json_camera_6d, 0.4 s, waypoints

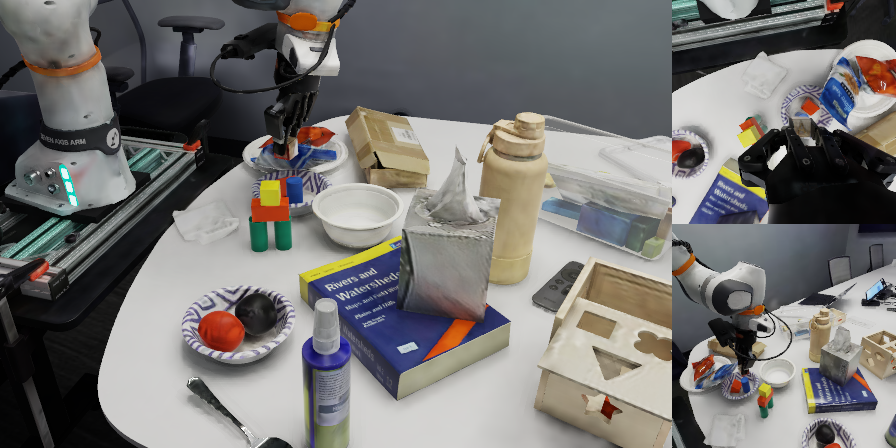R -89 -138 1063, -22 77 61, 45 -47 76, 31. Camera 577, 0 -86 -52
{"arm": {"position": [-0.089, -0.138, 1.063], "rotation": [-0.865, -0.439, 0.244, 0.453, -0.471, 0.757], "gripper": 0.031}}

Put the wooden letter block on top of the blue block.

{"arm": {"position": [-0.074, -0.127, 1.083], "rotation": [-0.781, -0.514, 0.354, 0.586, -0.409, 0.700], "gripper": 0.000}}
